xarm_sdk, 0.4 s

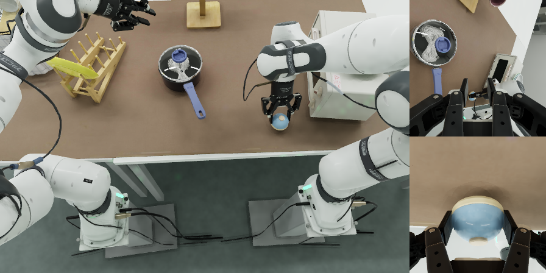R 243 -260 39, -51 -5 -86, 9 -100 1, 64. L 420 167 381, 31 -66 -69, 29 -62 73, 32. Camera -234 23 988, 41 0 -91, -4 -100 -2
right.set_servo_cartesian([243.4, -259.5, 39.0, 179.4, 30.6, 4.9])
right.set_gripper_position(617)
left.set_servo_cartesian([420.0, 167.1, 381.2, 133.4, 0.1, 25.1])
left.set_gripper_position(308)

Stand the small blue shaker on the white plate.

right.set_servo_cartesian([280.5, -277.8, 156.1, 180.3, 30.4, 4.7])
right.set_gripper_position(226)
left.set_servo_cartesian([419.7, 167.2, 381.0, 133.5, 0.2, 25.0])
left.set_gripper_position(307)
